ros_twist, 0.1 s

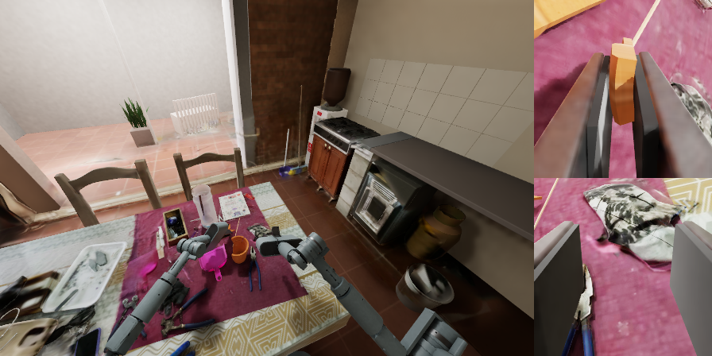R 540 -10 189, 70 24 -67, 20 -97 -13, 38. L 659 208 52, 67 -34 -66, 42 -55 72, 8. Base. Camera 70 1 862, 80 1 -60, 1 -100 0

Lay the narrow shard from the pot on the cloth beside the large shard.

right_twist: {linear: {x: -0.007, y: 0.009, z: 0.002}, angular: {x: -0.01, y: 0.00, z: 0.03}}
right_gripper: {position: 0.038}
left_twist: {linear: {x: 0.008, y: -0.005, z: -0.024}, angular: {x: -0.01, y: -0.05, z: 0.00}}
left_gripper: {position: 0.005}
cmd_vel: {linear: {x: 0.000, y: 0.000}, angular: {z: 0.00}}
